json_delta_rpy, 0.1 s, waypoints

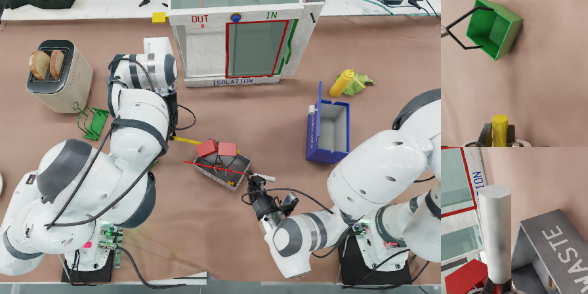R 164 -54 124, 87 32 -37, -43 14 -89, 6. L 318 226 122, -59 -2 -81, 80 -17 -58, 13. Camera -50 34 1037, 33 1 -94, -1 -100 -1

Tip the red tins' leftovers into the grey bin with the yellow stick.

{"right": {"position": {"x": 2.7, "y": -4.8, "z": 42.3}, "rotation": {"roll": -0.9, "pitch": -0.4, "yaw": -0.5}, "grip": 0.00}, "left": {"position": {"x": -23.7, "y": 7.4, "z": -17.2}, "rotation": {"roll": -0.2, "pitch": -0.3, "yaw": -0.6}, "grip": 0.00}}
